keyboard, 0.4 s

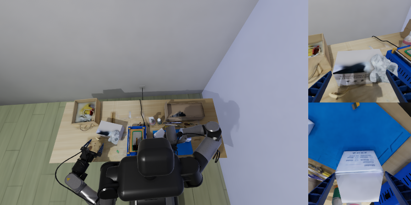R 83 1189 231, -9 99 11, -78 0 -62, 96. L -458 1091 184, 29 27 92, 96 -1 -29, 101. Camera 1299, -1 90 44, 100 1 0

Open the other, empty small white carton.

R> a2 r15 w3 k8 l7 x8
